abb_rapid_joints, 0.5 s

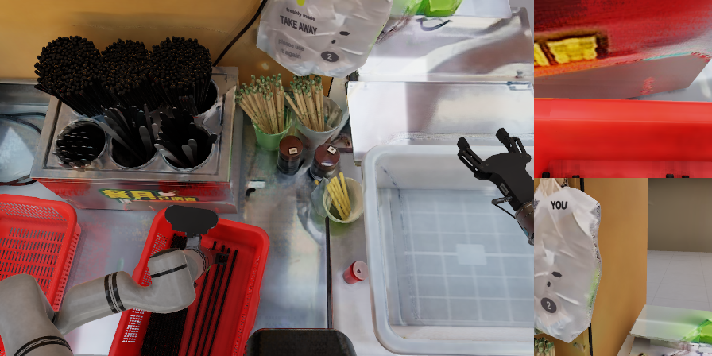R joints 1 108 -42 -122 -110 -76 150, 424 -338 338, 93 22 -29, 23 -97 1, 66. L joints -32 -90 139 112 147 78 -245, 288 163 25, 27 -6 -96, -22 -97 0, 5. Camera 122 37 975, 35 0 -94, 0 -100 0
T_ROB_R: MoveAbsJ [0.6,108.3,-42.0,-122.1,-110.2,-75.7,150.2], vmax, fine, tool0;
T_ROB_R: g_MoveTo 65.6;
T_ROB_L: MoveAbsJ [-31.5,-90.0,139.3,112.3,146.6,78.3,-245.0], vmax, fine, tool0;
T_ROB_L: g_MoveTo 5.4;

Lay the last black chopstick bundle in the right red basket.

T_ROB_L: MoveAbsJ [-31.7,-89.9,138.6,113.5,146.3,79.7,-245.9], vmax, fine, tool0;
T_ROB_L: g_MoveTo 21.1;
